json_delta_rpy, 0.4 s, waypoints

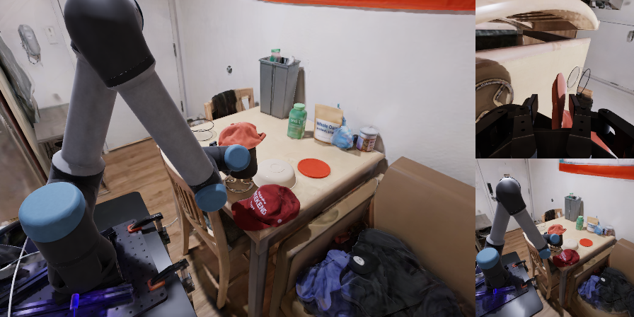R 499 200 186, 18 82 -55, -18 57 80, 40. Camera 115 -540 754, 45 69 -56, 84 -54 0

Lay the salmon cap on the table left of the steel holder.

{"arm": {"position": {"x": 2.1, "y": 11.1, "z": -8.7}, "rotation": {"roll": 0.1, "pitch": 0.2, "yaw": 0.1}}}
